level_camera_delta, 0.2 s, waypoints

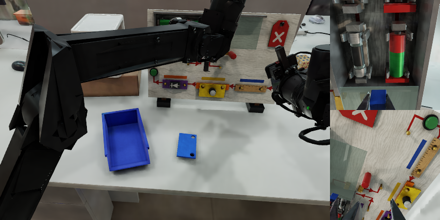R 260 263 426, -1 27 96, 46 85 -24, 30. L 118 220 562, 8 26 96, 3 -97 26, 16. Camera 483, 1 67 74, 100 -1 0

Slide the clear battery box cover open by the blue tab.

R501501500500500499499 L508499500500499499489
